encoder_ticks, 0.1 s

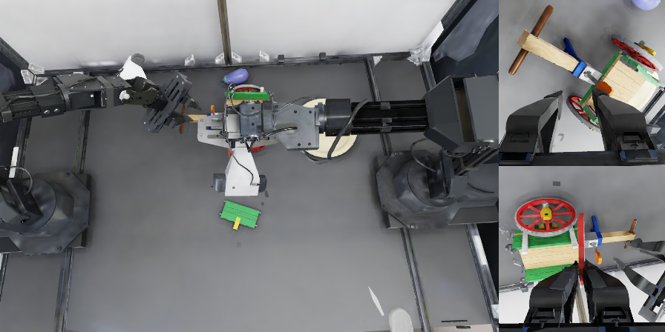R joints -6 14 -5 -19 69 -89, 111 -5 199, 32 18 -93, 1 98 20, 4. L joints 32 1 32 -17 26 -80, 208 93 117, 18 -51 -84, 54 -67 52, 30. Camera -162 -30 810, 31 -1 -95, -6 -100 -1
1984,2204,1994,1833,2837,1040,4,2412,2062,2411,1860,2344,1136,30

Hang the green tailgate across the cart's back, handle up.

1924,2267,1906,1860,2891,971,0,2425,2070,2403,1833,2369,1082,30
